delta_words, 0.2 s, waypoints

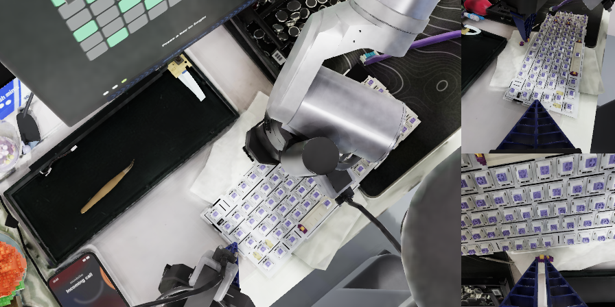R 57 837 207, -9 99 11, -78 0 -62, 12. L 3 823 45, 36 56 74, 90 0 -44, 0. Camera 861, 0 98 21, 100 0 0

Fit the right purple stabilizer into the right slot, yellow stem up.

R left 3 up 3 away 7 cw 10 close 12
